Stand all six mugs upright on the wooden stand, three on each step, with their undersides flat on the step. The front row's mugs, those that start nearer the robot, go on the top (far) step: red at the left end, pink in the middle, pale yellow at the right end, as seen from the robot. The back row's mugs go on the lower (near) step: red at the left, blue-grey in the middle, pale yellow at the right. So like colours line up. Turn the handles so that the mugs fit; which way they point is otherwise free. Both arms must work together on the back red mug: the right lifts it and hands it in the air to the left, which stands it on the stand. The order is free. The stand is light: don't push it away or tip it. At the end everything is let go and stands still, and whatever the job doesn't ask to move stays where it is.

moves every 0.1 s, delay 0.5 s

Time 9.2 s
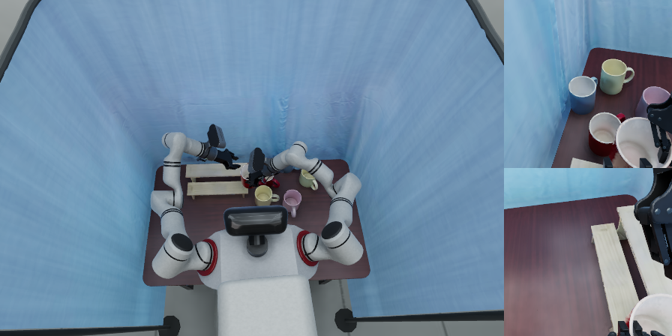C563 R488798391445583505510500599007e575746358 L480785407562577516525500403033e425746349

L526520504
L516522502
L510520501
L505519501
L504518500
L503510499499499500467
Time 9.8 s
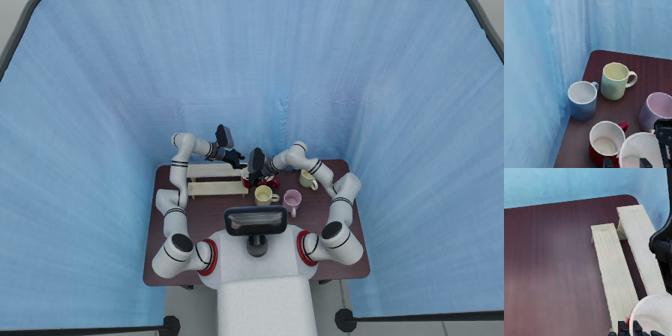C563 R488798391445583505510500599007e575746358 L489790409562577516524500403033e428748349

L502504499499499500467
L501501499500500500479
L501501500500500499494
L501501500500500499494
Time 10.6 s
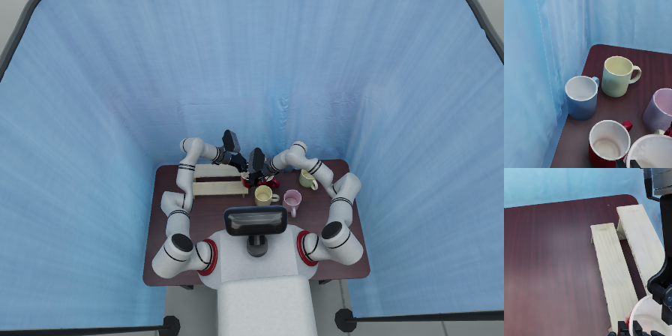C563 R488798391445583506510500600007e575746358 L491798409562577516524500403007e431751348

hold
R500499500500500501519
R500499500500500501519
R500500500500500500515
R504504500 L502499500
R504504500 L502499500
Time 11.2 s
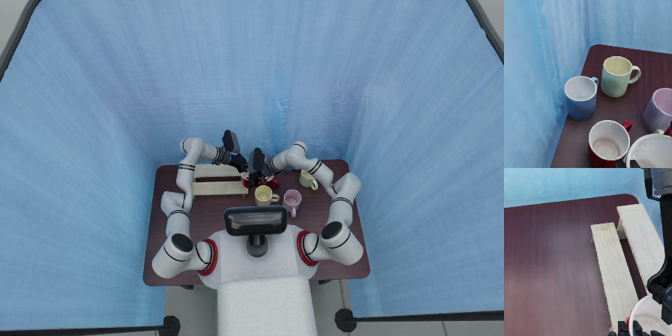C563 R488798391445583506510500599008e575746358 L491798409562577515524500403006e431751348

R504504500
R504504500
R511493500
R517481499
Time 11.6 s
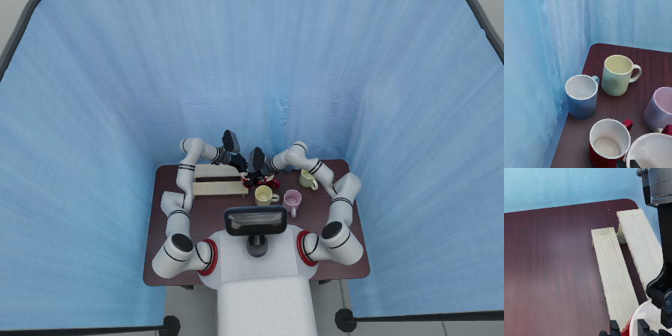C563 R487797391443582506510500599024e575746358 L491798410562577516524500403006e431751348

R522474509501502499500
R526477515501504499500
R528488523500506500500 L487500502500494500495
R528499526500507500500 L474500504500488500495
R532521530500510499500 L451503507500480500495
R533536532500512499500 L437503508500475500495
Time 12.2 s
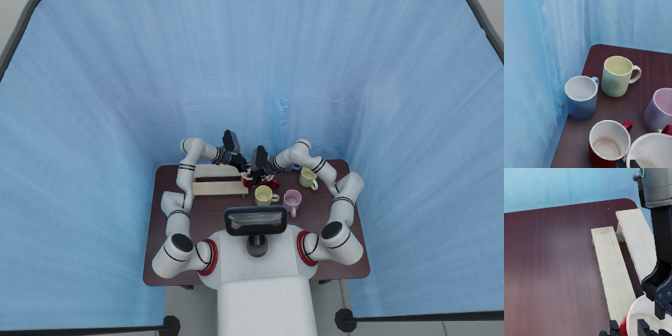C563 R492791392444583506511500599024e578743358 L491798410562577516524500403006e431751347

R537550530499513499505 L428503510500472501495
R535553528499512500505 L427502510500471501495
R532551525499511499506 L427502510500471501495
R528546523499510499500 L427502510500471501495
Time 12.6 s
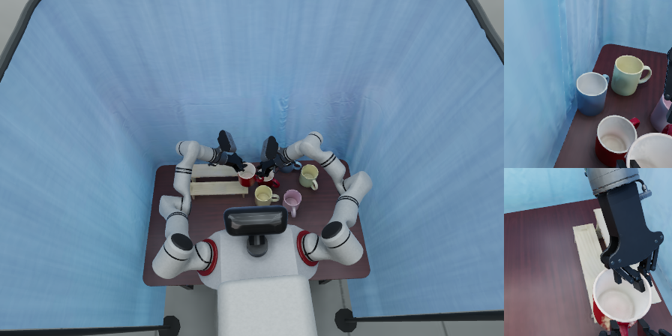C563 R503790402444582512520499598024e583742356 L483797412560576525539500408006e427755343

R518531515500507500500 L427501510500471501495
R513520509500505500500 L427500510500471501495e487503486
R505509504 L434500509500474501495
R503504501 L440499509501477502495
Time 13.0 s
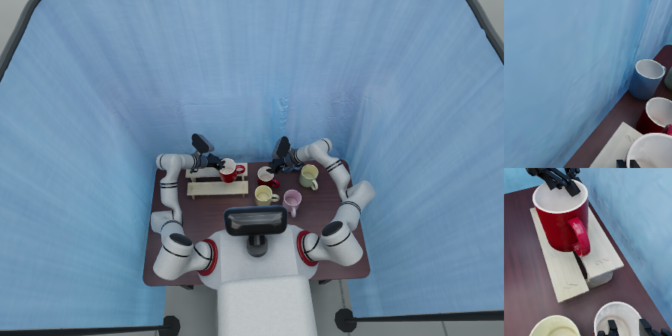C563 R517809414448583521537500593029e585748351 L455798416545577546573499431006e420761334

L459499506501484501495
L473499503501490501495
L487499501500496501495
L492499500
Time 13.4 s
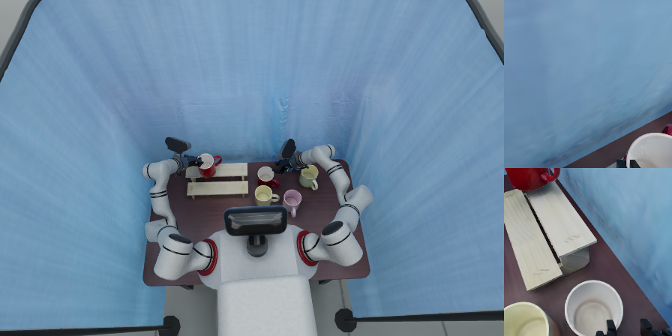C563 R522818419450583525543500590031e584751349 L428798421523577559594499465006e416763328

L496499501
L497499500
L497499501
L497498501
